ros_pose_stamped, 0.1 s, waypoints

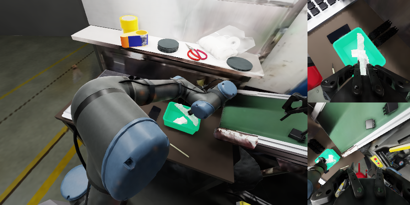R 378 -370 404, 0 0 -100, -65 -76 0, 60. L 524 -57 146, 23 29 -93, 79 -61 0, 16. Camera -6 20 778, 63 19 -75, 33 -94 3
right_pose: {position: {x: 0.3780, y: -0.3701, z: 0.4039}, orientation: {x: 0.938, y: -0.347, z: 0.001, w: 0.001}}
right_gripper: {position: 0.0596}
left_pose: {position: {x: 0.5240, y: -0.0565, z: 0.1456}, orientation: {x: -0.881, y: -0.434, z: -0.169, w: 0.083}}
left_gripper: {position: 0.0162}

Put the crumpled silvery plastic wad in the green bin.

right_pose: {position: {x: 0.3776, y: -0.3704, z: 0.4040}, orientation: {x: 0.938, y: -0.348, z: 0.000, w: 0.001}}
right_gripper: {position: 0.0599}
left_pose: {position: {x: 0.5305, y: -0.0486, z: 0.1431}, orientation: {x: -0.868, y: -0.457, z: -0.171, w: 0.090}}
left_gripper: {position: 0.0002}
